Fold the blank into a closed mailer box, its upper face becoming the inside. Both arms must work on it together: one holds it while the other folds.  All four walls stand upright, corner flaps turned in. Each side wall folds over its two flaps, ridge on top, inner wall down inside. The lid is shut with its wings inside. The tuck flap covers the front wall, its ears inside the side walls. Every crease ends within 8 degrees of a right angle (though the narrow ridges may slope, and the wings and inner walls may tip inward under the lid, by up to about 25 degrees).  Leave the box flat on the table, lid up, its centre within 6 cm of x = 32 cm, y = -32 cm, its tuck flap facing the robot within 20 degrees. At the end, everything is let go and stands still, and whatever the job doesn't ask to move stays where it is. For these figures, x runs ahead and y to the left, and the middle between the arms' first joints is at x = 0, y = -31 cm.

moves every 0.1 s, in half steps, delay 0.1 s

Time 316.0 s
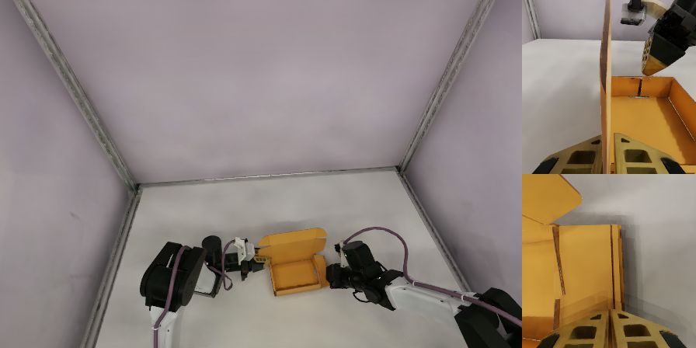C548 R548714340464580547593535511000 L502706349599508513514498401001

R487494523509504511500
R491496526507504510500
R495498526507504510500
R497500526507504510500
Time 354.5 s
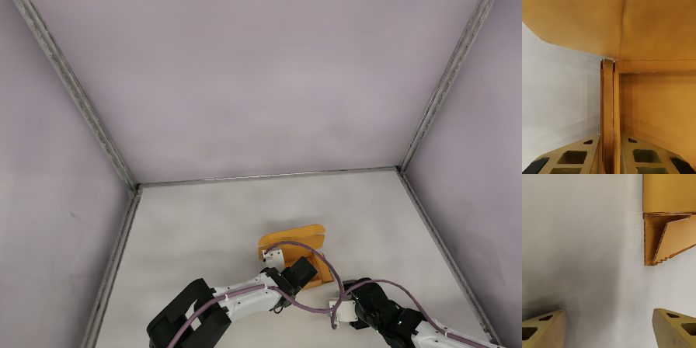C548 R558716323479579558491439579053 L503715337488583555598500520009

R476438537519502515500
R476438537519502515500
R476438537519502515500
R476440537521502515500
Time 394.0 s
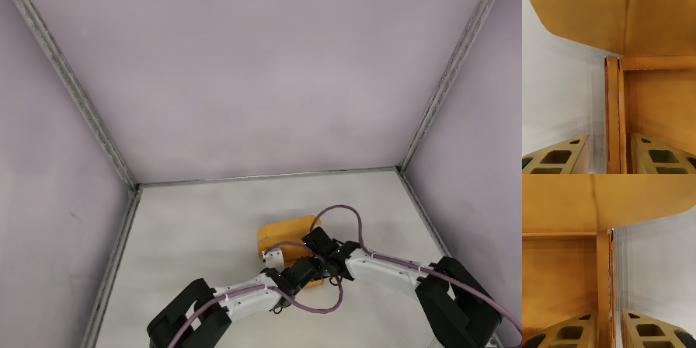C548 R540714345493593536598498522012 L503715337488583555598501520023

L500498504
L500498504
L500498502500500500509
L502498502500500500509
L502498502500498500505
hold
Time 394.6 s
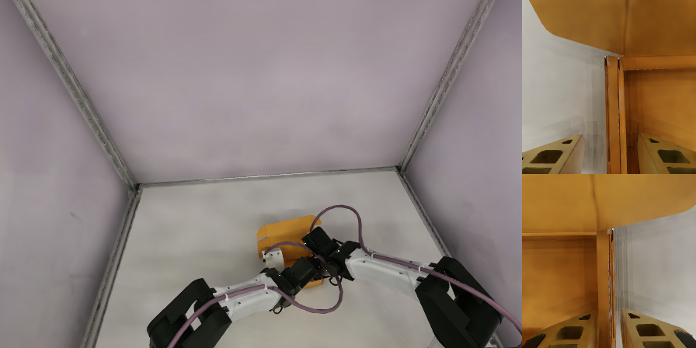C548 R540714345493593536598498522012 L503715337488583555598501520031

L502496502
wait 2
L504496504
L504496504
L504498502
hold
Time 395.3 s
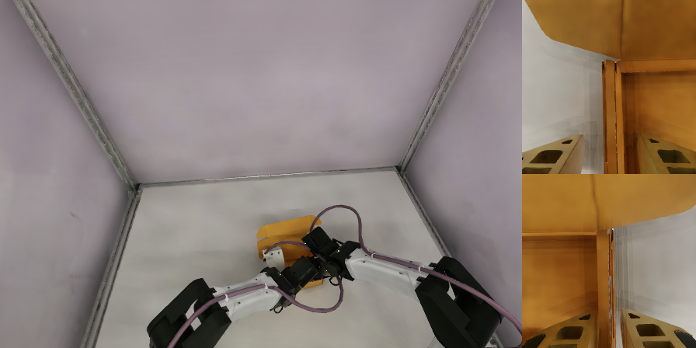C548 R540714345493593536598498522012 L504715338488583555598500520031

hold
L498504500
hold
hold
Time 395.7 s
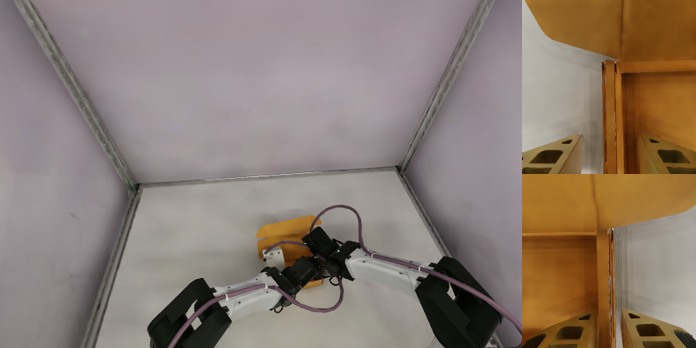C548 R540714345493593536598498522012 L503715337488583555598501521031

hold
hold
L500500500500502498489
L500500500500502500489
L500500500500502500493
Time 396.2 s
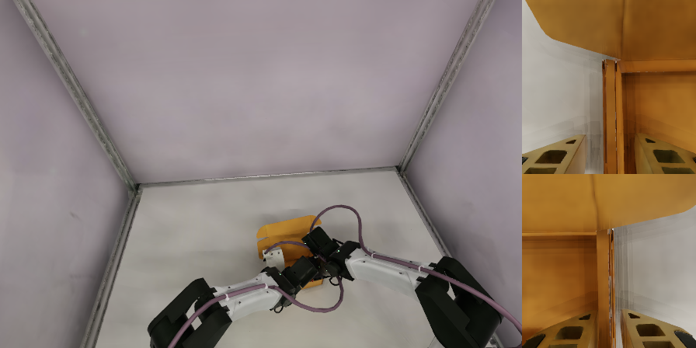C548 R540714345493593536598498522012 L503715337488583555598500521024

hold
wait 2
L500502498500500500492
L500500498500500500492
L498500498500500500495
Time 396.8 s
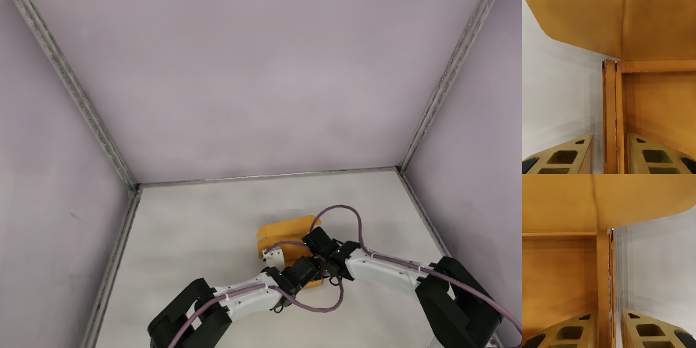C548 R540714345493593536598498522012 L503715337488583555598500521017

hold
hold
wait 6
L498500498500500500495
L498500498500500500495
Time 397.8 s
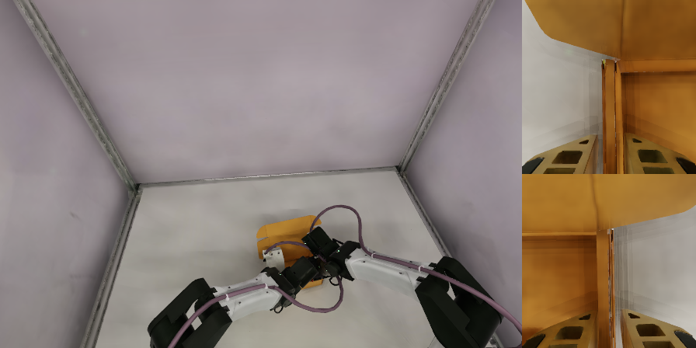C548 R540714345493593536598499522012 L503715337488583555598500521013

hold
hold
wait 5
R504500500
R506500500
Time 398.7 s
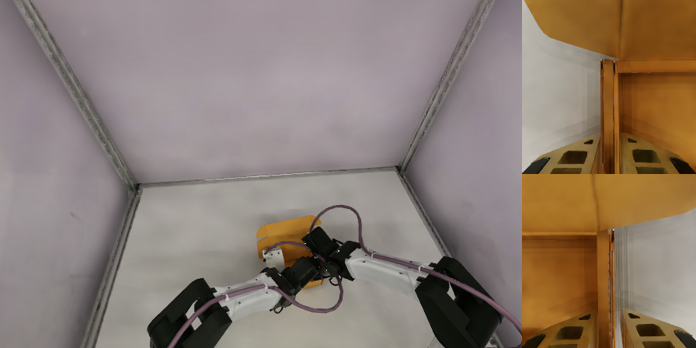C548 R540714345493593536598499522012 L504715338489583555598500521008

R506500500
R506500500
R506500500
R506500500
R506500500
R506500500
R506500500
R504500500
R504500500
R504500500
R504500500
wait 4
R504500500
R506498500
R506498502
R506498502
R506498502
R504498502
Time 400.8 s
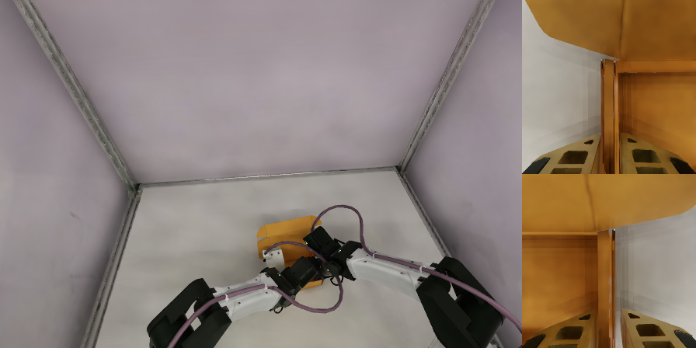C548 R540714345492593535598500522012 L504715338489583555598499521008

R504498502
R504496502
R504498502
R504498502
R502496502
R502496502
R502496504
R502496504502500500508
R502496504502500500508
R500496502
R496498500
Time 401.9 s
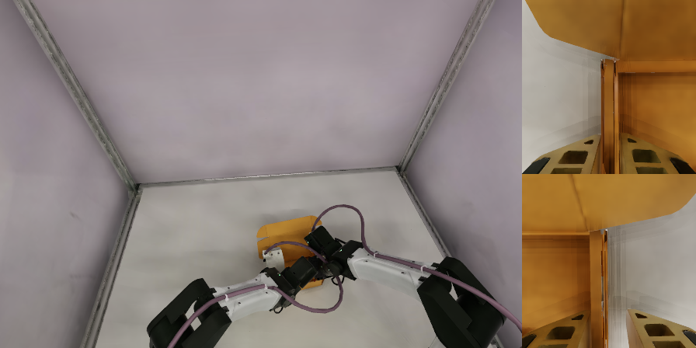C548 R541714345493593535598499522019 L504715337489583555598499521008

R496498500
R496498500
R496498500502500500505
R496498500502500500505
R496498500
R494500500
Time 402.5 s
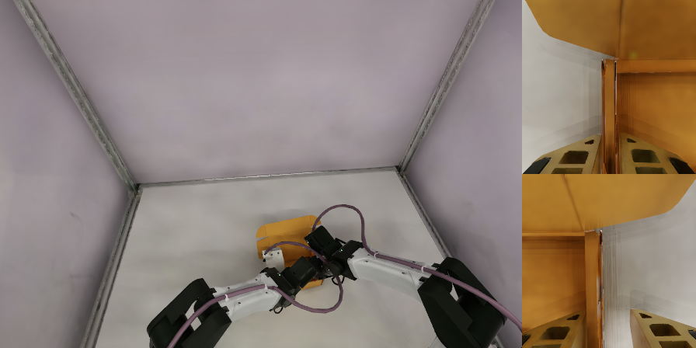C548 R542714345494593536598498522024 L503715337489583555598500521007

R494502500
R496502500
R496502500500500502508
R498502500500500502508
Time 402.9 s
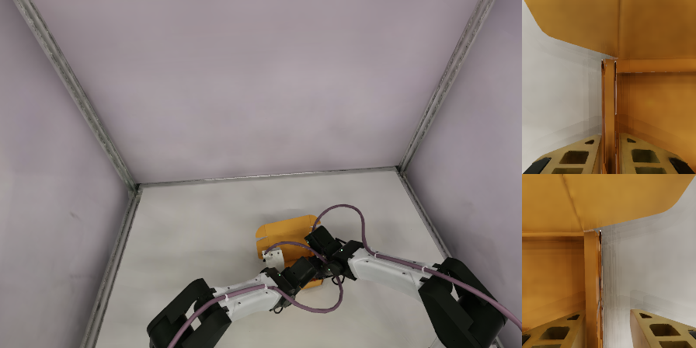C548 R542714345494593536598498522026 L503715337488583555598500521007

hold
R496502500 L506500502
R494500500 L506500502
R496502500 L504500502
R496500500 L504500504
R496500502 L504500504
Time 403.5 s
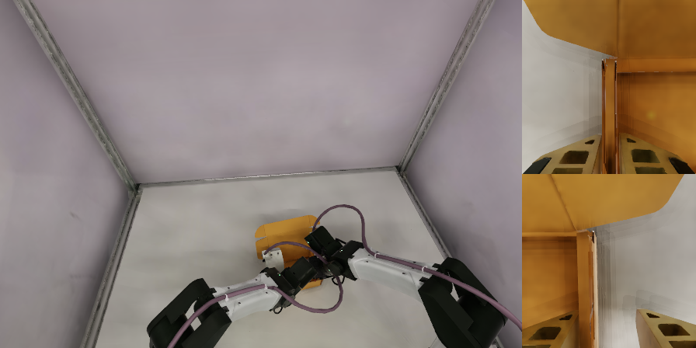C548 R542714345494593536598498521032 L503715337488583555598501521007

R494500500 L506500502
R494500500 L506500502
R496500500 L504500502
R496500502 L504500504
R496500502 L504500502
R496500500 L506500502
R496500500 L504500502
R496500500 L504500502
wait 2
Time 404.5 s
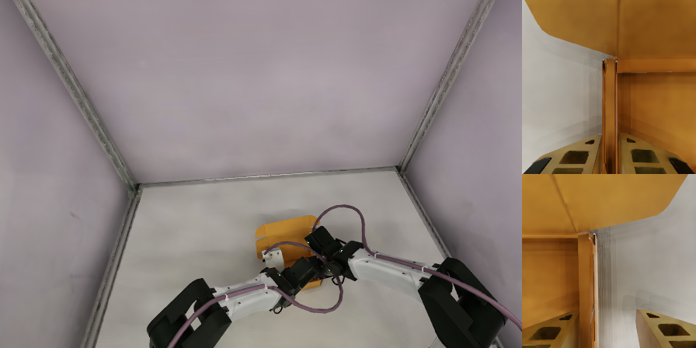C548 R542714345493593536598498522032 L503715337488583555598501521007

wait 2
R496500498
R496500498
R494500500
R494500500
R492500500
R492500500
R492500500
R492500500
R492500500
R494500500
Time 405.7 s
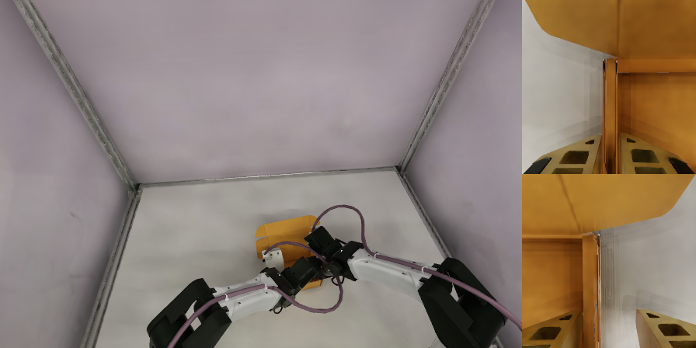C548 R541714345493593536598499522032 L503715337488583555598501521007

R496500502
hold
hold
hold
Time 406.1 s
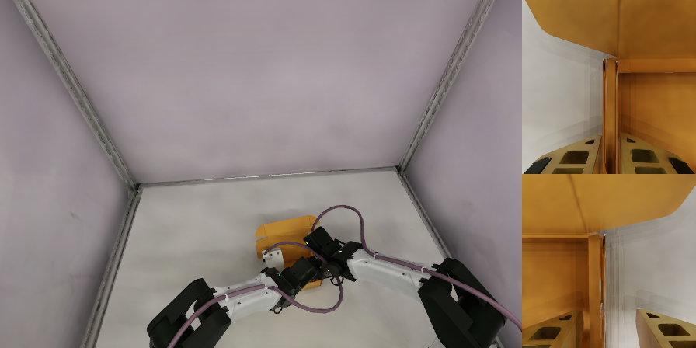C548 R540714345492593536598500522032 L503715337488583555598501521007

R502504500
R502506498
R504506498
R502504498
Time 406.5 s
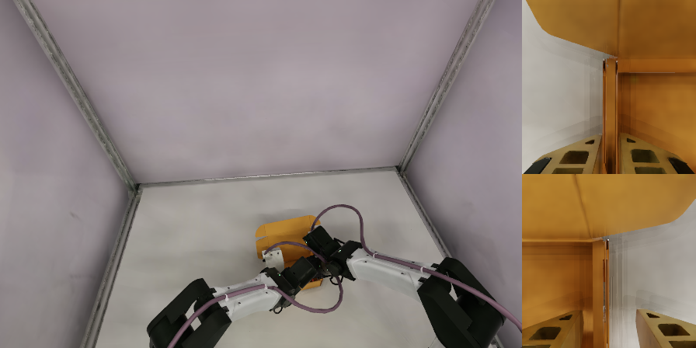C548 R540714345492593537598500521032 L503715337488583555598500521007

R502500498
hold
R502492498
R500484498
R500474498
R502466496
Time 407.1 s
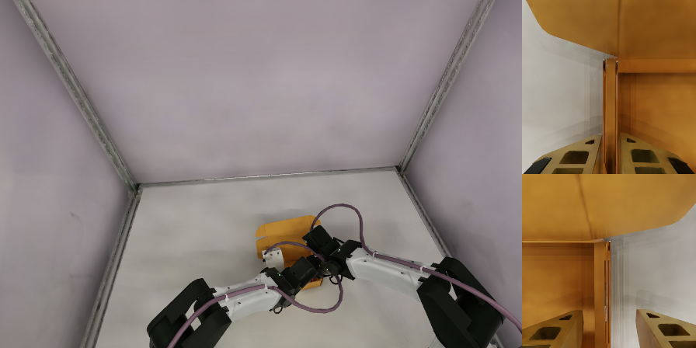C548 R540713345492593536598500522032 L503715337488583555598500521007

R506456494
R509446490
R521446487508488506516
R533448486515476517516
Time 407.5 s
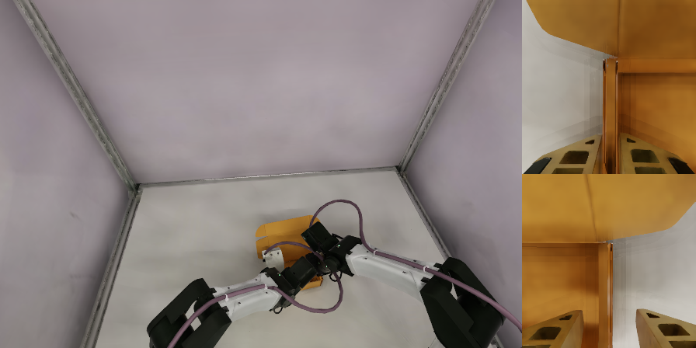C548 R539710345493593535598499522036 L503715337488583555598500521007

R543460486521464523509
R546476494523458527500
R536482506528454530500
R523480511532448534500
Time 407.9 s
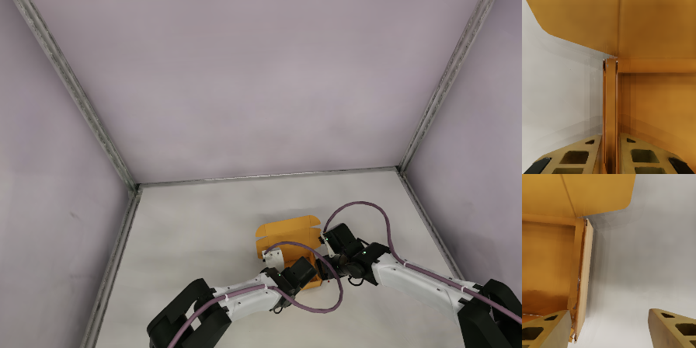C548 R547706342484591538595504531048 L503715337488583555598500521007

R519476515534446534500
R515470517538444536500
R515468515540442536500
R513468511540442536500
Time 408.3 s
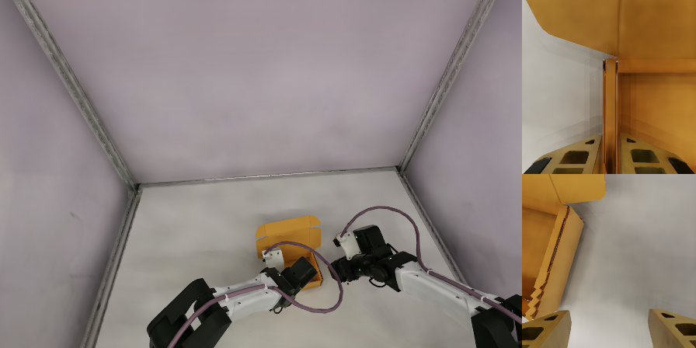C548 R555707343463584540585514550048 L503715337488583555598500521007

R509466515542440536500
R505468518542440536500
R493478526540440536500
R480486529538440536500
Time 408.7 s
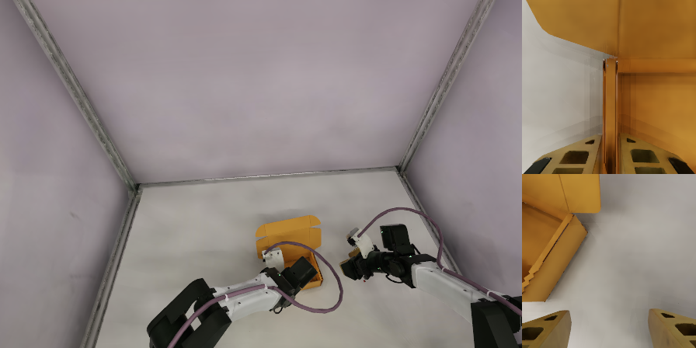C548 R561706346442572539570519568048 L503715337488583555598500521007

R470474540542440536500
R467462548546442539500
R469460548546446539500
R474466541544448538500
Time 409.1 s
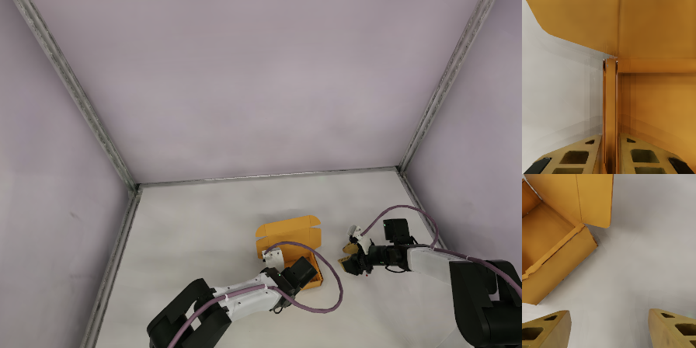C548 R558708352425559529549520585048 L503715337488583555598500521007

R481470521534462532500
R485472513528464530500
R486476507522466529500
R489480511520468529500
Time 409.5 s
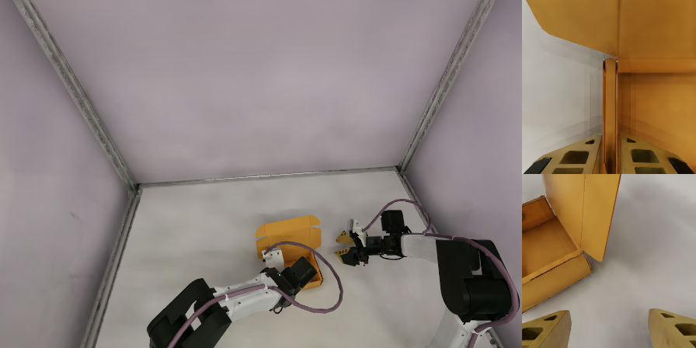C548 R555706359414546522530510595048 L503715337488583555598500521007

R494486496511476525500
R497486488507480522500
R497484490507480522500
R496484498507480522500
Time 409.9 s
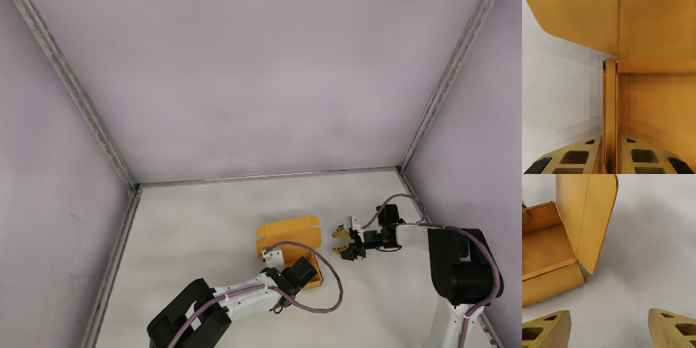C548 R553706363409539515518504598048 L503715337488583555598500521007

R496486498505480524500
R498488494503482524500
R501486486501486522500
R501486480497492520500
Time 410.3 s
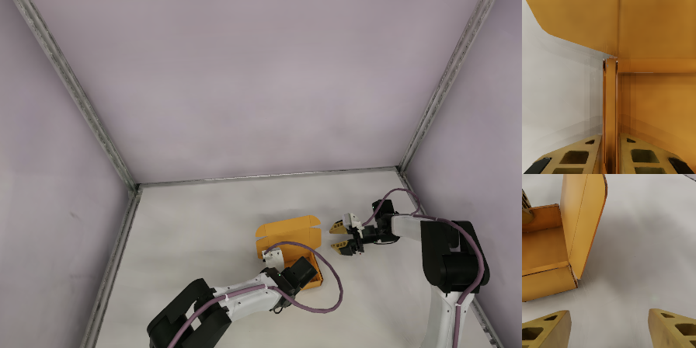C548 R552706366406534508509500600048 L503715337488583555598500521007

R503484478495496518500
R505484482495498516500
R505484486493500516500
R505484488493500514500
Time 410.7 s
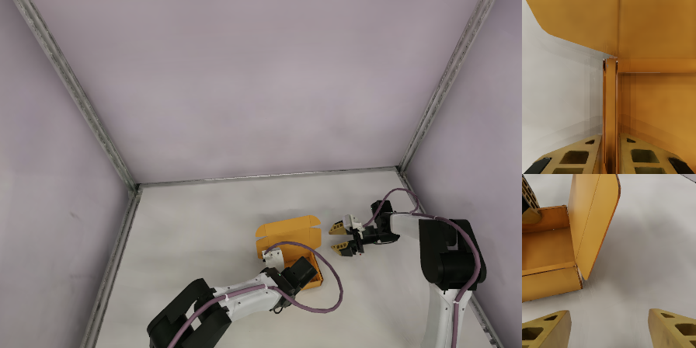C548 R552706365406533506506499600048 L503715337488583555598500521007

R505488490493502514500
R502492494495502510500
R500496496498500506500
R498500494
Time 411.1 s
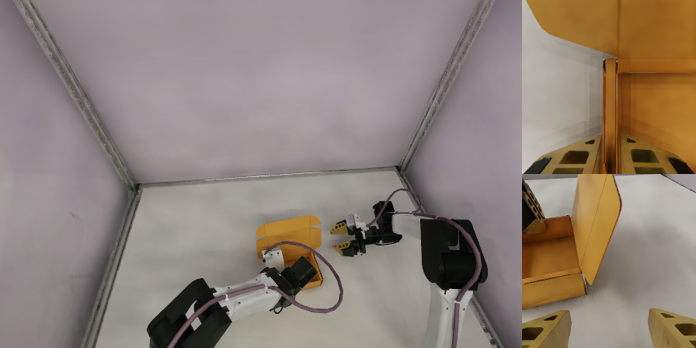C548 R553704364404528506506501600048 L503715337488583555598500521007

R500504494
R500504496
R500504498
hold
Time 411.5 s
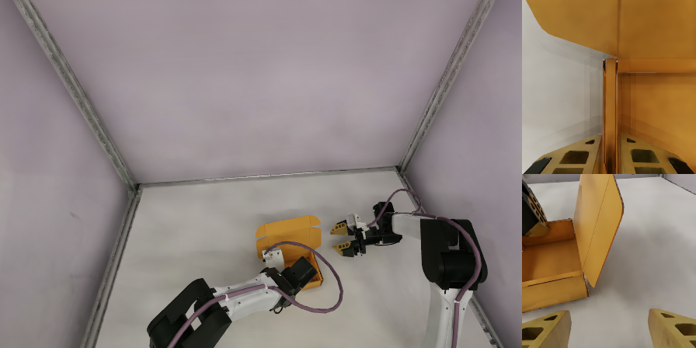C548 R552704363404526505506501600048 L503715337488583555598500521007

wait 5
R484504493
R471504488
R456502490
R446486499510500499500
R440470505518500499500
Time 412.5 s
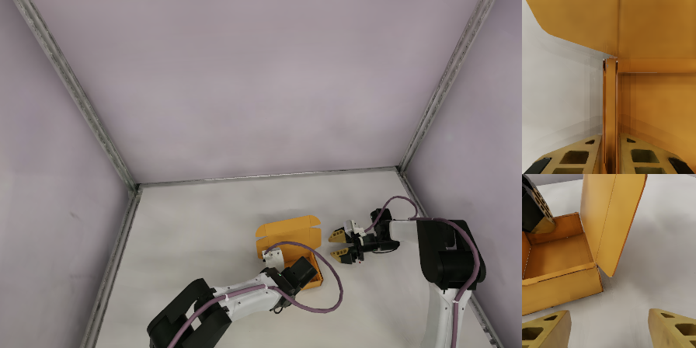C548 R551708359404526504507509599048 L503715337488583555598500521007

R442456507522502497500
R461450510524502497500
R479450513524504497500
R493454514522504497500
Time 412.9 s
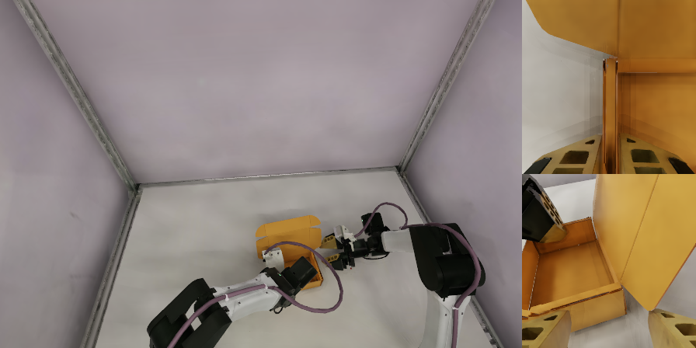C548 R543709354403526502505512599048 L503715337488583555598500521007

R498458508520504497500
R498462508520502497500
R498462508520502497500
R498462508520502497500
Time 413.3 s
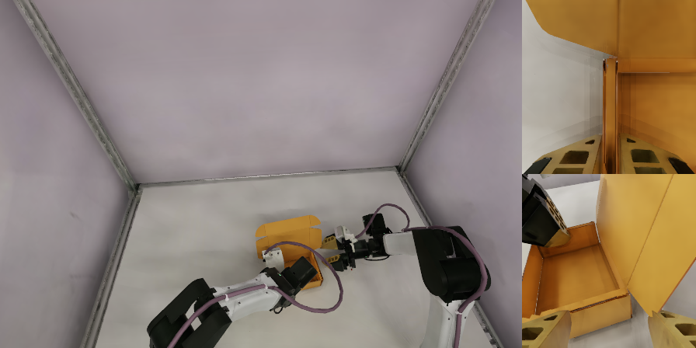C548 R543707353403526503506512599048 L503715337488583555598500521007

R498462504520502497500
R496462504522502497500
R494462506522500497500
R494462508522500497500
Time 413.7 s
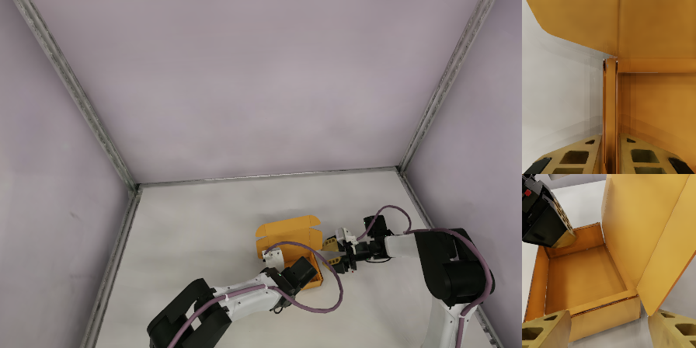C548 R543706351403526503506512599048 L503715337488583555598500521007

R492464508520502497500
R492464504520502497500
R490464503520502497500
R488464507522502497500
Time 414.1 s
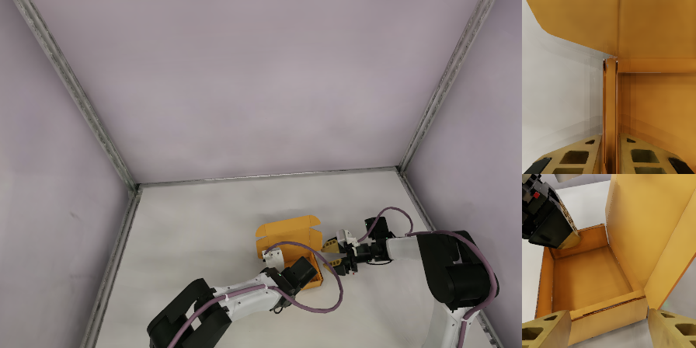C548 R543706349403526503506512599048 L503715337488583555598500521007

R486464507520500497500
R482466507520500497500
R482466507520500497500
R480468507520500497500
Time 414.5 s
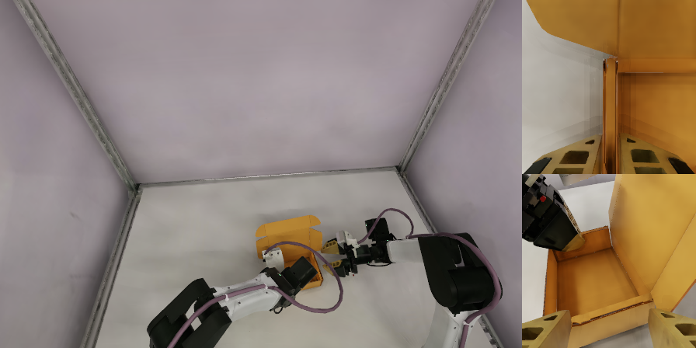C548 R542705347403526503506512599048 L503715337488583555598500521007

R481466509522502497500
R481466511522502497500
R481466511522502497500
R481466515522502497500
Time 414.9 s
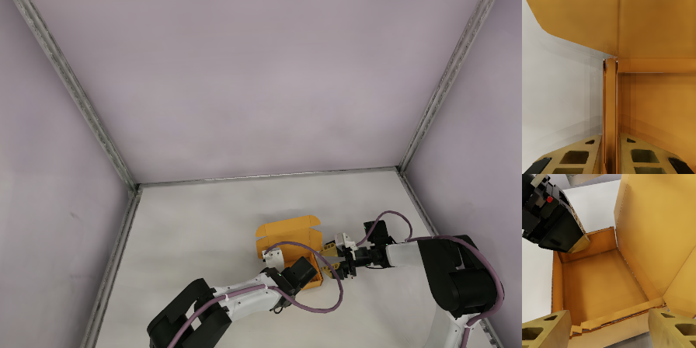C548 R541705346403526503506512599048 L503715337488583555598500521007

R481466515522502497500
R485466517522502497500
R489466517522502497500
R491466518522502497500
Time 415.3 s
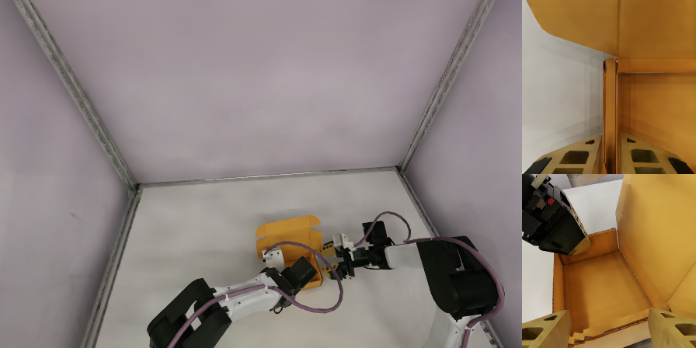C548 R539705345404526503506512599048 L503715337488583555598500521007

R491468518522502497500
R491468518522502497500
R491472516518500499500
R493482512512500499500
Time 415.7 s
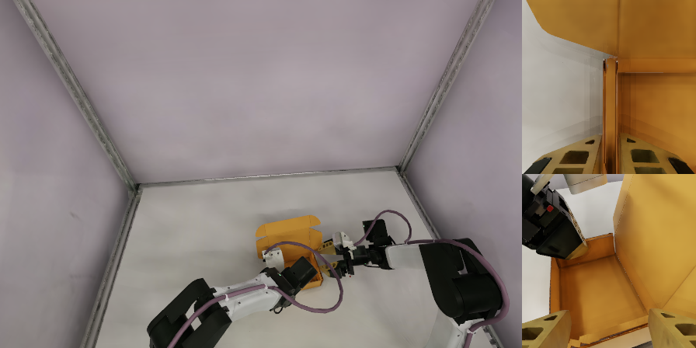C548 R539702346404527505507507600048 L503715337488583555598500521007

R498494508506500500500
R500498506
R500496506
R500498504
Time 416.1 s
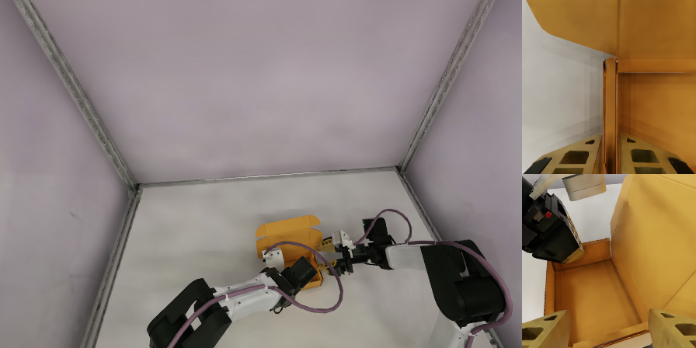C548 R538701347404527506507503600048 L503715337488583555598500521007

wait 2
R520500507498502502500
R539502512496502502500
R557504515492502504500
R569508514488502505500
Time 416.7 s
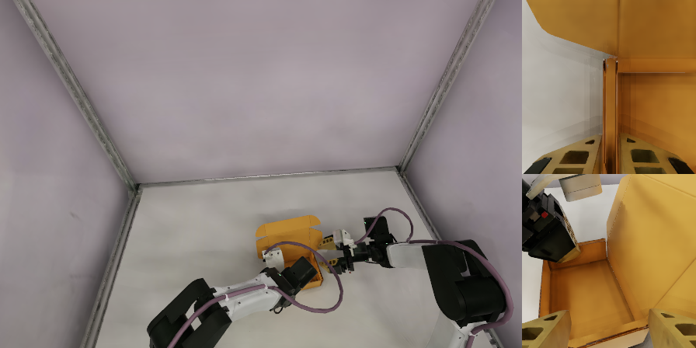C548 R540699349404527508508500600048 L503715337488583555598500521007

R562520507480498507500
R550530503473496509500
R525530511473496511500
R507526518473498513500
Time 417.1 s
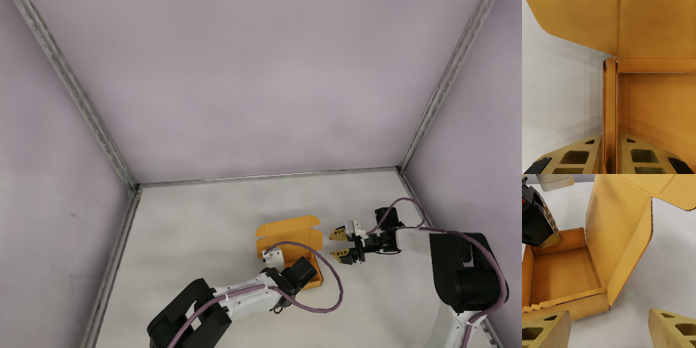C548 R550700357405528510510500600048 L503715337488583555598500521007

R489524523473498515500
R478522531475500515500
R483518521477500513500
R472514502481500511500
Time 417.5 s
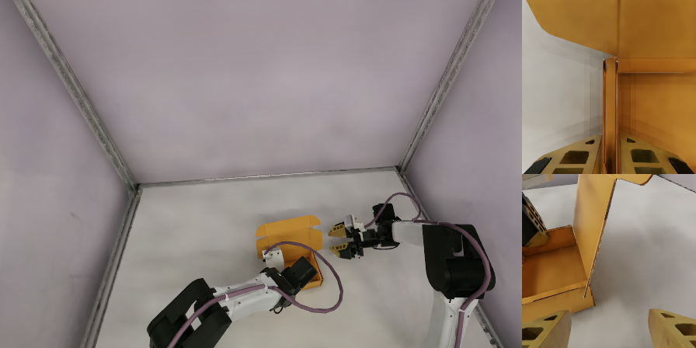C548 R550703362404527508511507599048 L503715337488583555598500521007

R466510492483500511500
R463512486485500511500
R469512482485500509500
R477504487489500509500
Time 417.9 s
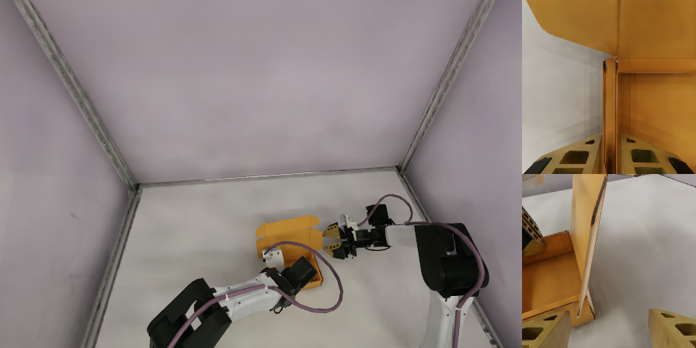C548 R545704362404525508511512599048 L503715337488583555598500521007

R485500489494500508500
R485500485496498506500
R483500483496498506500
R481500481
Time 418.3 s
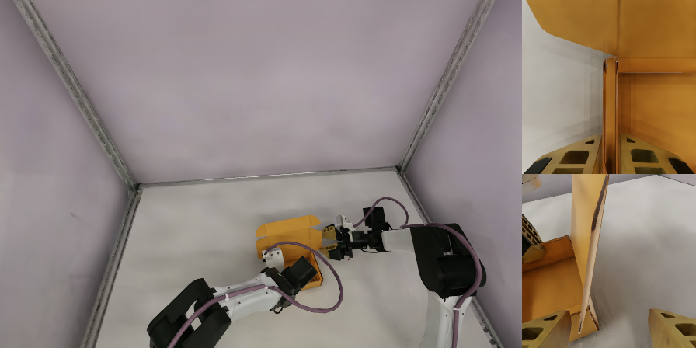C548 R542705362403524508512514598048 L503715337488583555598500521007

R483500481
R489498487
R494494492
R498496492
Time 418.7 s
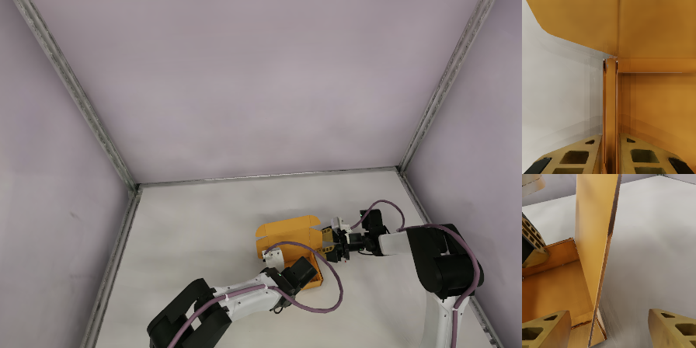C548 R540706360403522507511516598048 L503715337488583555598500521007

R499498490
R499498490
R499500488
R499498490
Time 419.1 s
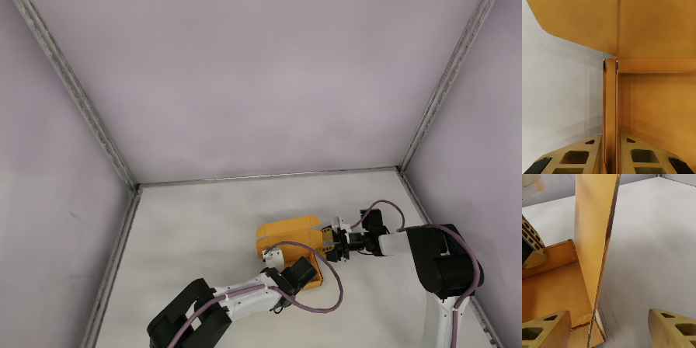C548 R540705360403522508511516598048 L503715337488583555598500521007

R498498494
R500496496
hold
hold
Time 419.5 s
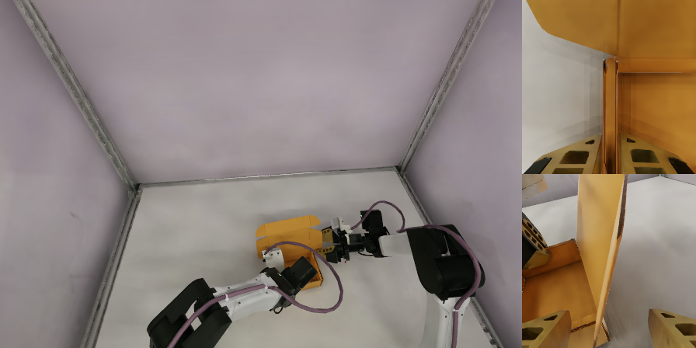C548 R539705360403522507511516598048 L503715337488583555598500521007

hold
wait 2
R509502488502504496492
R517504477507508490492
R515502479507514488500
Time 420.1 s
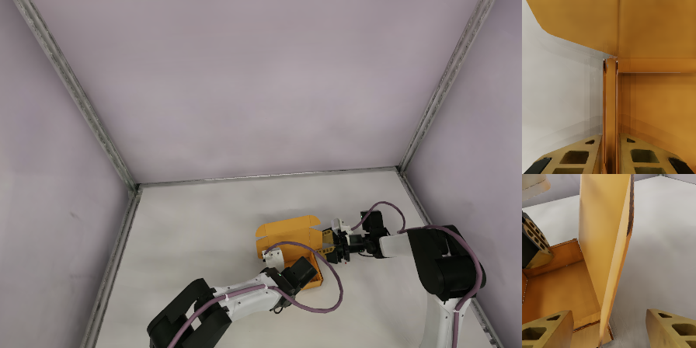C548 R540705358403522507511517598043 L503715337488583555598500521007

R508500492509520484500
R502502506507524484500
R499502512505526484500
R497500514503526486500
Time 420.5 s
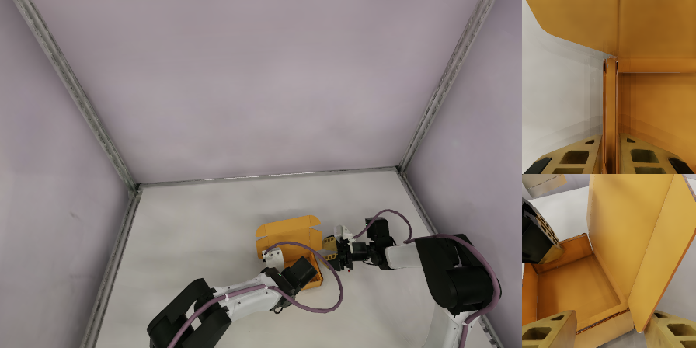C548 R541704352405527513518515597041 L503715337488583555598500521007

R497500516503528488500
R499498516503528488500
R501498516503526488500
R501496518503522488500
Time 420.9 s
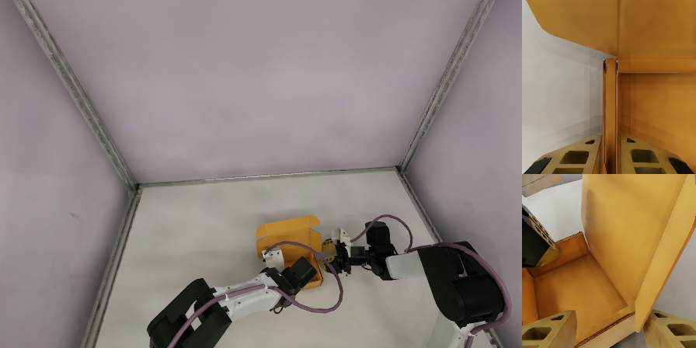C548 R539704350407531521526514595041 L503715337488583555598500521007

R501494516503520490500
R501498514502516492500
R501500512502514492500
R501500514502512494500
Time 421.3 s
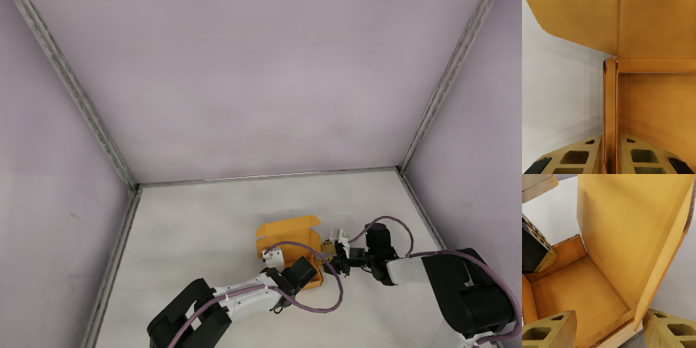C548 R538703350409534525532514594041 L503715337488583555598500521007

R499498512502510494500
R499498510502508496500
R497498510502508496500
R497502510502508496500
